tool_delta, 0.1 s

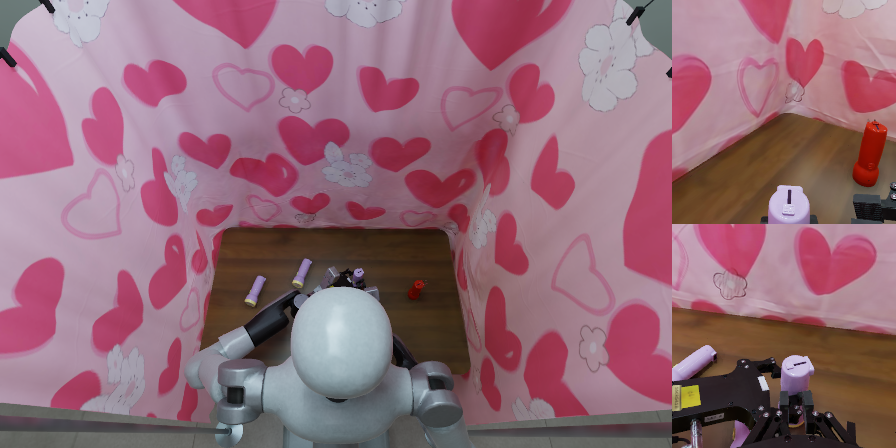R 98 1210 457, -18 32 93, 98 0 20, 13. L 84 1262 515, 79 27 54, 57 -2 -82, 37. Camera 1364, 0 86 51, 100 0 0

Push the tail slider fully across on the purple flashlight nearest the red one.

R502498505499498501487 L491504503500501502489
